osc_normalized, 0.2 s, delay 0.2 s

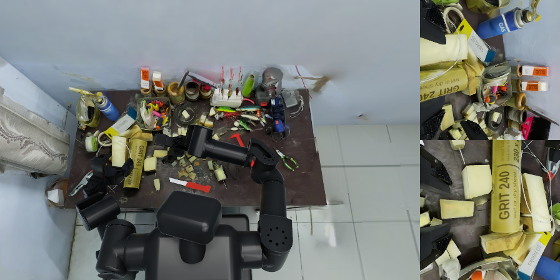R 407 173 45, 5 56 -83, 100 -9 0, 51. L 371 349 147, 79 -17 -58, -22 -98 -2, 82. Camera 75 -44 1257, 31 -1 -95, -1 -100 0

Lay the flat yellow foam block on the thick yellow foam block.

[0.002, 0.028, -0.047, 0.000, 0.000, 0.000, -0.27, 0.000, 0.000, 0.000, 0.000, 0.000, 0.000, -1.00]
